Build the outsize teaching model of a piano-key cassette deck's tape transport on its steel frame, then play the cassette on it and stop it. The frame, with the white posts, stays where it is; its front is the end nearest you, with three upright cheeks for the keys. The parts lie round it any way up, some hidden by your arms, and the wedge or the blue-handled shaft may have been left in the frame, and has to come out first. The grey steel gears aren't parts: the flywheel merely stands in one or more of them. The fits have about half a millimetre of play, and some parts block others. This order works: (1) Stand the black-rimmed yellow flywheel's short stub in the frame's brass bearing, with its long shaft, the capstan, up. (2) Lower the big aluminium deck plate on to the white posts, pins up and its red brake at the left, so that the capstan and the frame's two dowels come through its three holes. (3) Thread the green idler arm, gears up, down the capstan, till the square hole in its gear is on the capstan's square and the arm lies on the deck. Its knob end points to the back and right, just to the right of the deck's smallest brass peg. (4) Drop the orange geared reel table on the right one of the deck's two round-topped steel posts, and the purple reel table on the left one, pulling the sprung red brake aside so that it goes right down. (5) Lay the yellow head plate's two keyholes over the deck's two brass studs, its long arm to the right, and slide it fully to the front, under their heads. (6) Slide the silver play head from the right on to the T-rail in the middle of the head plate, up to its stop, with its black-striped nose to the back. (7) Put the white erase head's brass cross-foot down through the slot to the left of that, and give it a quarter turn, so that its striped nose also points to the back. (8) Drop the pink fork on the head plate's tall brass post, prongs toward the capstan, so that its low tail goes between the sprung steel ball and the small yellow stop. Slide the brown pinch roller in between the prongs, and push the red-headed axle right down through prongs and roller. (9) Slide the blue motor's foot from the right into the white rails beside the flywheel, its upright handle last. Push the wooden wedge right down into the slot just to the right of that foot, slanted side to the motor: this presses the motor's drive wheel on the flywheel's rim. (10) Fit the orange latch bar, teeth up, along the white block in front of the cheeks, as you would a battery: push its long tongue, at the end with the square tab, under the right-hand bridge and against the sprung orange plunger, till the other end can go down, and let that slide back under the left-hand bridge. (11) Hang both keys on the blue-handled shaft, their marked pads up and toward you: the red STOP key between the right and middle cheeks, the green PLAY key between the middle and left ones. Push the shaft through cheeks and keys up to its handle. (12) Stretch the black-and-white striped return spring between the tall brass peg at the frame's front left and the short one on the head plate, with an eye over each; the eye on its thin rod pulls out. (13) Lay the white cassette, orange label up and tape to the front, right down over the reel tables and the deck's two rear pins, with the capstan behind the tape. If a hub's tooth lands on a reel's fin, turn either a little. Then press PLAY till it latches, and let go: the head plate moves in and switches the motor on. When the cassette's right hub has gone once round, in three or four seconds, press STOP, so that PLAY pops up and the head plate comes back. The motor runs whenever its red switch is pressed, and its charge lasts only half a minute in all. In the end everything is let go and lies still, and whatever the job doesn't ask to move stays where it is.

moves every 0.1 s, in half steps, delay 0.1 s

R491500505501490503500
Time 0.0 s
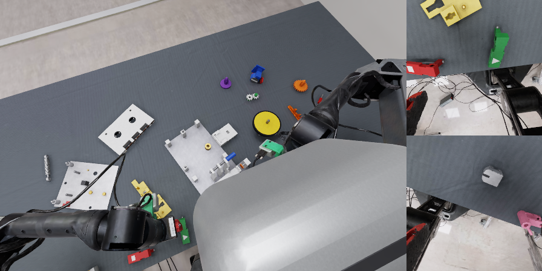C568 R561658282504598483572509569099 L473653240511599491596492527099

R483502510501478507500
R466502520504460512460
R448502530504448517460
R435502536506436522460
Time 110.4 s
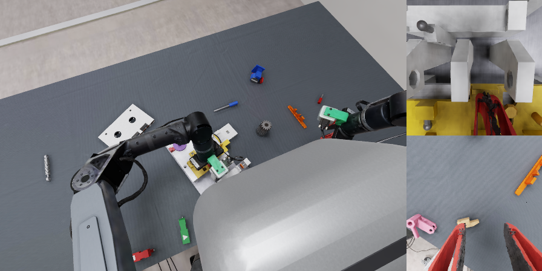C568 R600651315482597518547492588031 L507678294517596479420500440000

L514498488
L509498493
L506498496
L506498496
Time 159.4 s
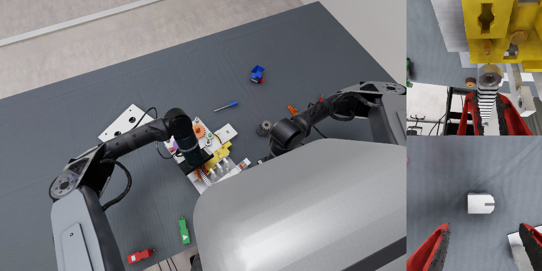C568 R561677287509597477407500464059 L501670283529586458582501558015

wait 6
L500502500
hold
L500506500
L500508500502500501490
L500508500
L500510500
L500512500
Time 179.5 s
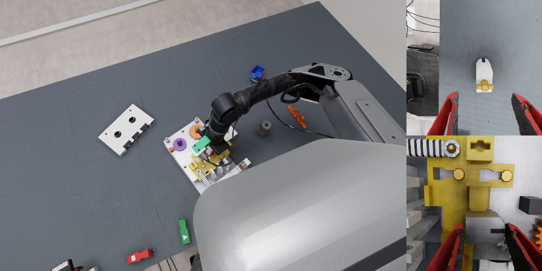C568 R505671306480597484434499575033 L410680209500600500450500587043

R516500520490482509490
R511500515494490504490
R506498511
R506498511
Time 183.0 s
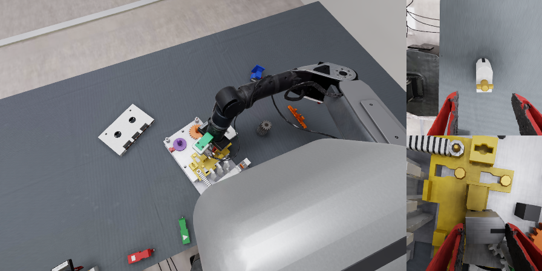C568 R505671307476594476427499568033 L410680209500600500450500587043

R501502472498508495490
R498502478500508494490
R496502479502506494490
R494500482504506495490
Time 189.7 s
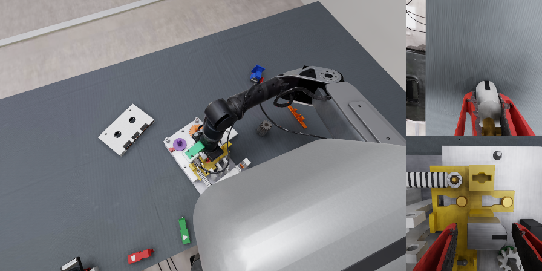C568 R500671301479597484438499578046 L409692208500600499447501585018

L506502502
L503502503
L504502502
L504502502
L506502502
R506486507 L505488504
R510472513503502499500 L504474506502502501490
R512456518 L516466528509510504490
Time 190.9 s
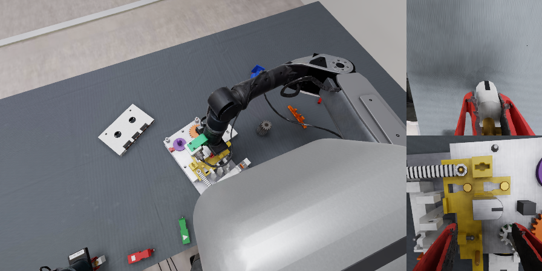C568 R503662303483597481446507584046 L417684219497599512461488591018

R476466501464566476507 L578450604534540506490
R472466499463570474500 L577450601534538508490
R471466501463572474500 L578448604534540508490
R470466498461572475500 L581450603534540508490
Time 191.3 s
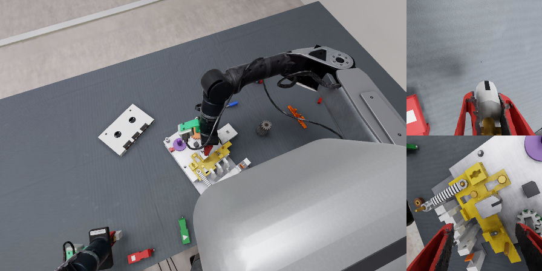C568 R501656303488593464494535593052 L432675239498594535487465593018

R472466499461572475500 L580448605534540508490
R474468500461572473500 L582448604534540508490
R473468502461572473500 L582448606534542508490
R475468503461572473500 L582448604534542508490
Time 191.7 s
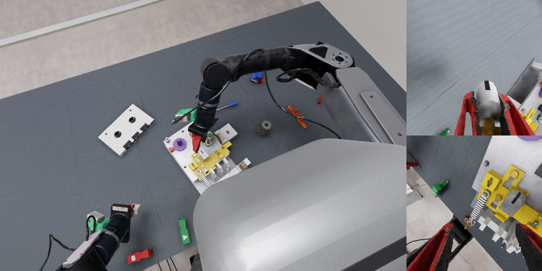C568 R496650302482583447547555569052 L447665260505584555513445583018

R477470503461574475500 L581448603534540506490
R480472507461574475500 L581448603534540508490
R484472508461574473500 L579448602534540508490
R484472502461572473500 L577450597534538508490
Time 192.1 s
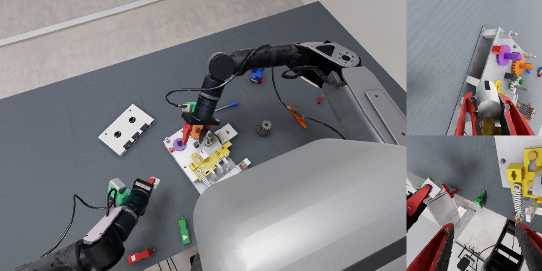C568 R491643303466572439582554518052 L463655280519570569537430561018

R485472500461572475500 L569456589530534506490
R487472501461570475500 L550466566522524505490
R488474504462566476500 L534474549516516504490
R486486498475550483500 L514486523507508503490
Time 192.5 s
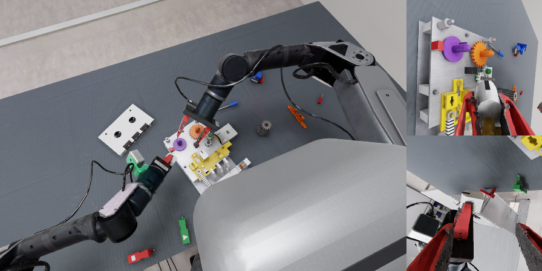C568 R487638303448563442585532459052 L475648295532558575550423539018

R483494493482534490500 L500494511
R479508483491516496500 L495498502
R477520477496506498500 L493498501
R483516478 L493498501
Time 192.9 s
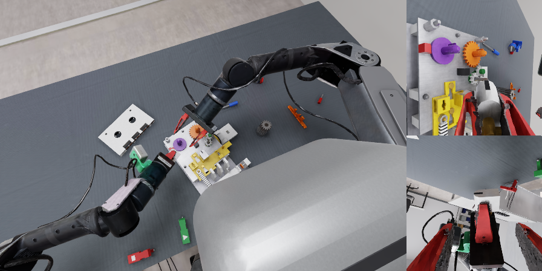C568 R484637303440561448576521438052 L477647297533557575551422536018

R490506478 L493498501
R494502489 L495498502
R496500494 L496500500
R496500494
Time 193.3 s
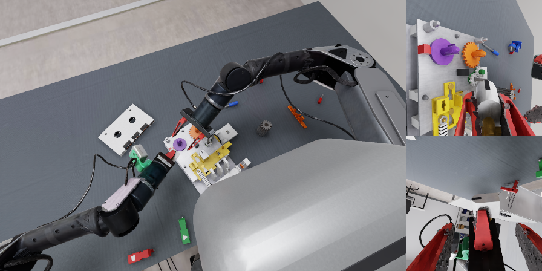C568 R483639301440561448576521438052 L477647297533556576552422535018

R496500494
R496500494
R498500495
hold
hold
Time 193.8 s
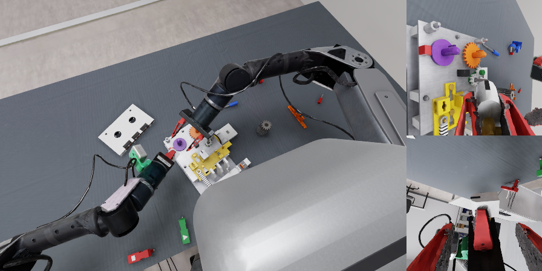C568 R483639300440560447576521438052 L477647297533556576552422535018

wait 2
R492510492501496503495
R485520483505496504495
R479526478503496503500
R478526476501496503500
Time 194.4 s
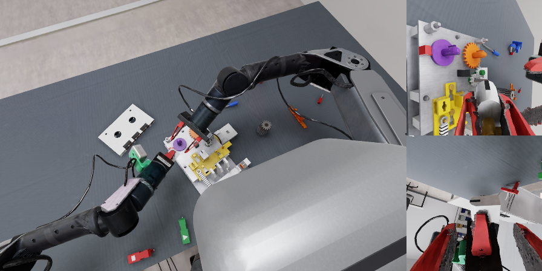C568 R481641298440560447576523440048 L477647297533556576552422535018

R477524477
R479524483
R483518489
R486514492
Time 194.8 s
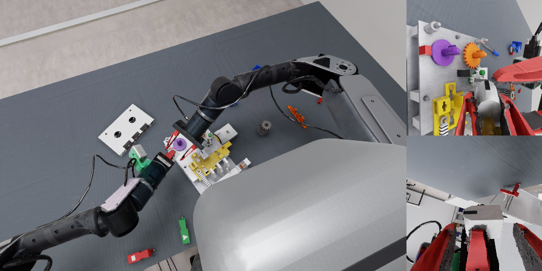C568 R477645294441560446577524442048 L477647297533556576552422535018

R492506499
R497502503
R498502506500502500460
R498502506500502500460
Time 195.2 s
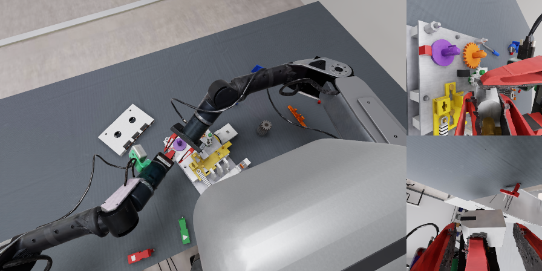C568 R476646292441560446577524442041 L477647297533556576552422535018

R500502504501502498466
R500502504501500498468
R500500504500500500468
R500500504500502500468
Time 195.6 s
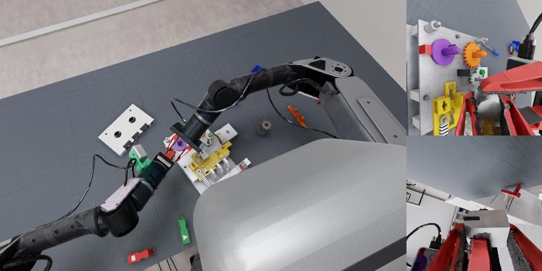C568 R476646293440560447577525441033 L477647297533557575552422536018

R500500504
hold
hold
hold
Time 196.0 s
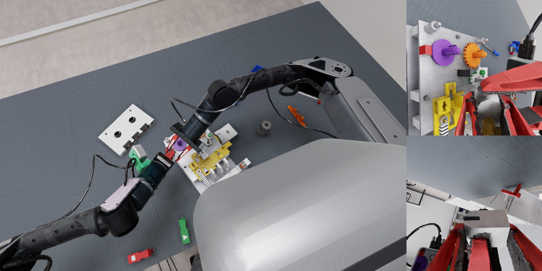C568 R476646293440560447577525441033 L476647297533557575552422536018

L500500500500500500514
L500500500500500500512
L502500501500500500509
hold
hold
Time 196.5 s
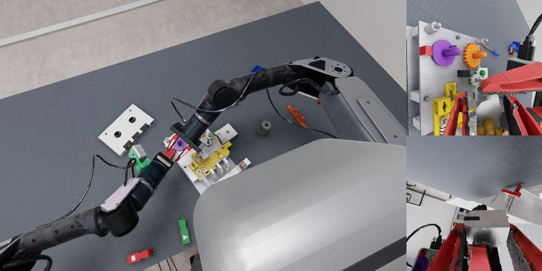C568 R476646293440560447577524441033 L476647297533557576552422536029

hold
L496490488
L491482475
L481472462
L476466453
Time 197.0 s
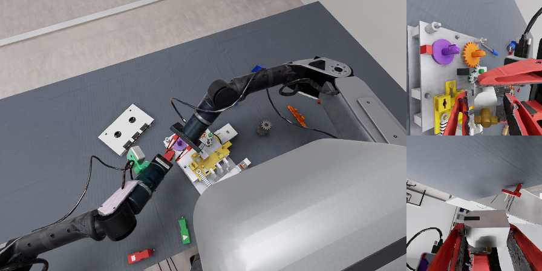C568 R476646293440560447577524441033 L475644295533556576552422535029

L475466455
L478470458
L487484475
L493494491
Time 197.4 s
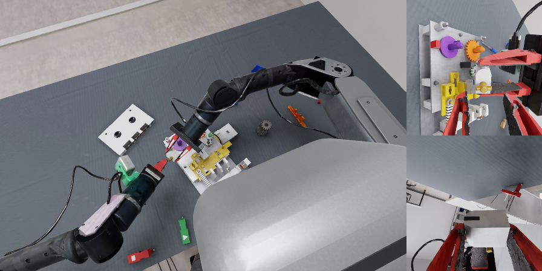C568 R476646293440560447577524441033 L472639287532556576552422536029

hold
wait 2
R501498498511492505506 L495490485
R502494496520484508500 L489480474
R503488493537472515500 L465476459
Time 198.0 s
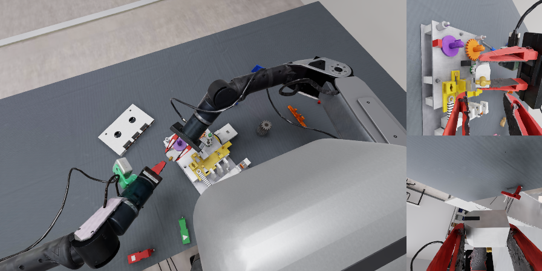C568 R476647293441561448578528444033 L471637285533556576552422536029

R502478490551462523500 L444476453
R501472487561454530500 L421480450499494502500
R500470485567450532500 L412482450502492501500
R500470485569450531500 L427488461500492500500
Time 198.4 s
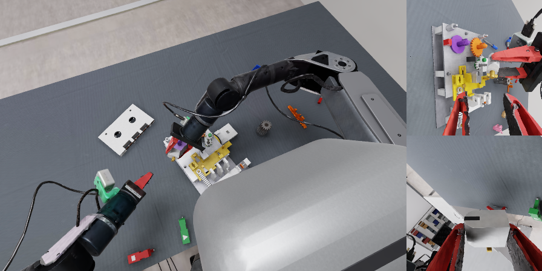C568 R477644293442569456581556482033 L463633275535556575553422533029

R500470485569450531500 L440494473499492502500
R501470483569452533500 L470496490
R501470483569452533500 L486498496
R504470484569452533500 L496500500
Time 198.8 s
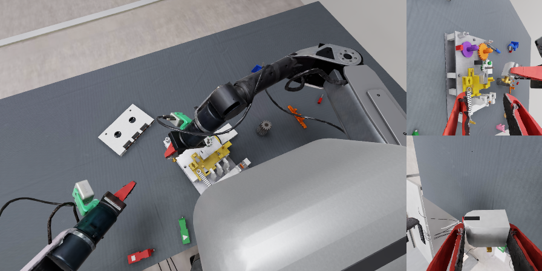C568 R476639291438573472562568540033 L454631271533556576553423535029

R504470486569456533500
R505472487570458534500 L508488506499510502500
R505474487570458534500 L519476512500524506500
R505474487570462534500 L531458524500540511519
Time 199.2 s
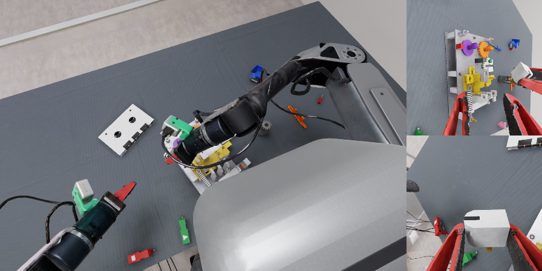C568 R476633289427567487526545585033 L455630270535558574556424533029

R507476488570466536500 L542450528499550513519
R509480484562470533500 L551440534499558513510
R509486484555474529500 L556436537498562514500
R507492488539482521500 L552450537499550513500
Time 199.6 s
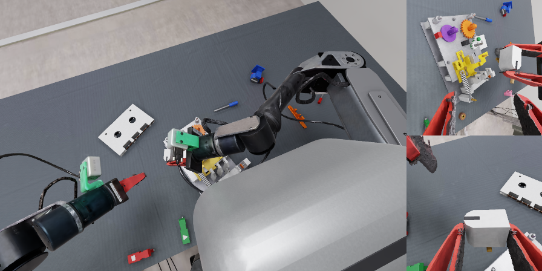C568 R476627287414551498497500600033 L463621275554563557571430510047

R506498490524490514500 L547470533500538511500
R504500495512496507500 L538502524498520506500
R504502495 L534518523499508502500
L521518511
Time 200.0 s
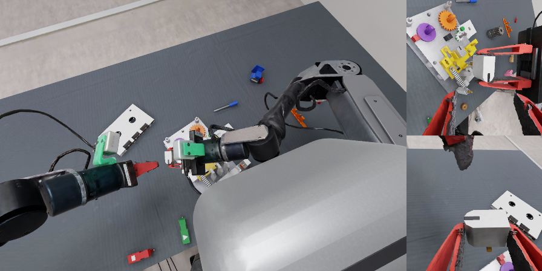C568 R477626286410543500492483598033 L470616280561566544575435494047

L512508503
hold
hold
hold
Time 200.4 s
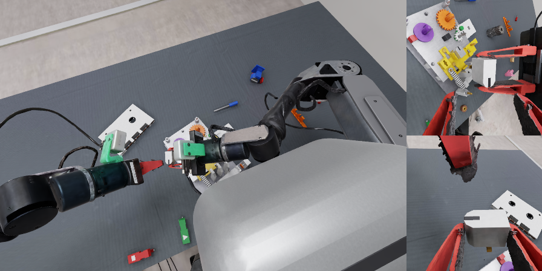C568 R477626286410543500492483598033 L472618281561566544575435494047

hold
hold
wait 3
L508512508500500500494
L515522515500500500494
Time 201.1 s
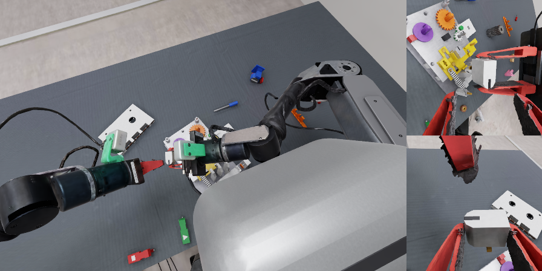C568 R477626286410543500491483598033 L472618282561566544575435494046

L523528518
L525526519
L522524516
L521522513
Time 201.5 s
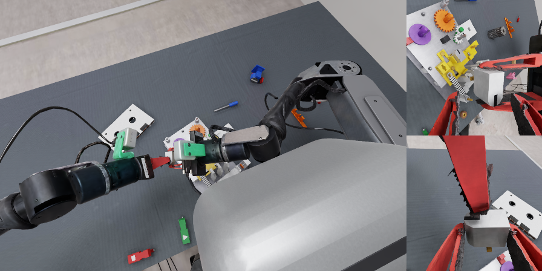C568 R477626286410543500491483598033 L476623285561566544575435494041

L515516511
L511512509
L506506507
L503502503
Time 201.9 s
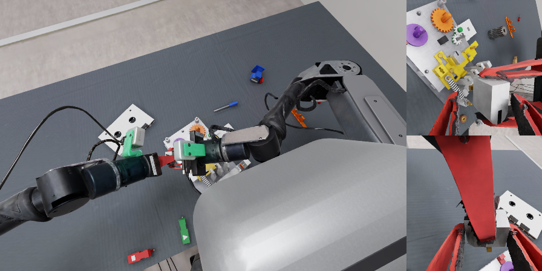C568 R477626286410543500491483598033 L479626287561566543575435493041

L499500502501502498490
L497500501500500500490
L497500501500500500494
L498500499
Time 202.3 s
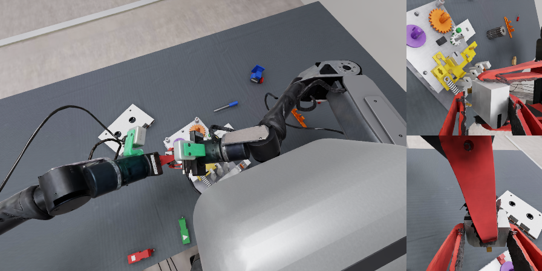C568 R477626286410543500491483598033 L480626287562566543575434493032

hold
hold
L498500499500500500492
L498500499500500500492
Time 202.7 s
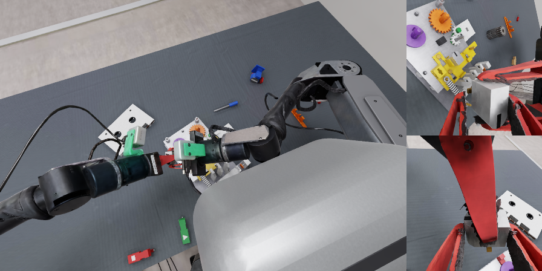C568 R477626286410543500492483598033 L480626287562565543575434493030

L498502499499500502495
L498502499499500502495
L498502499499500502495
L498502499500500500471
hold
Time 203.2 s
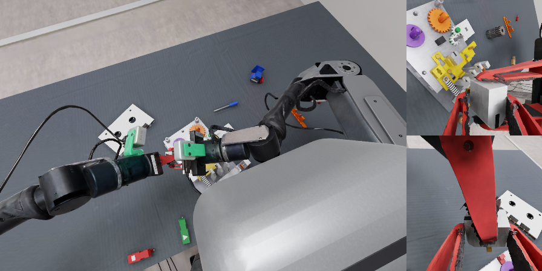C568 R477626286410543500492483598033 L480626287562565543575434493028

hold
hold
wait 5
L500500500499502491490
L500500500501504481490
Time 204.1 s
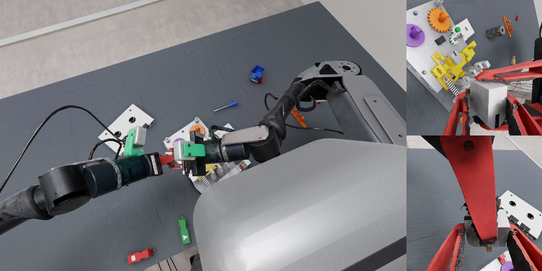C568 R477626286410543499491483598033 L480626287563565543574433492028

L499498502502504468490
L500498500502506460490
L499498502502504460490
L498500504498502462477
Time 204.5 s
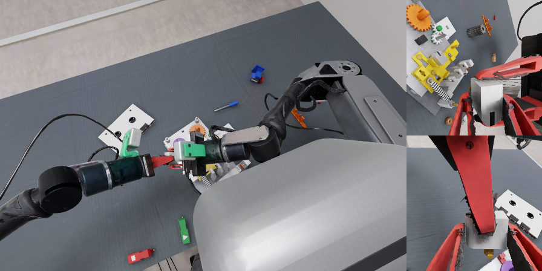C568 R478627286410544500491483598033 L480626287578549540558420486021

L500498504499504465482
L502498505499504465482
L503500503499502471482
L503500503497502475490
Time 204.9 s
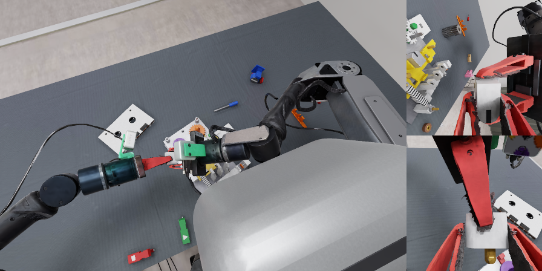C568 R478626286410543500492483598033 L479626287588528537537409483018

L505500504497500486490
L504502506
L504500506500500500522
L504498506500500500522
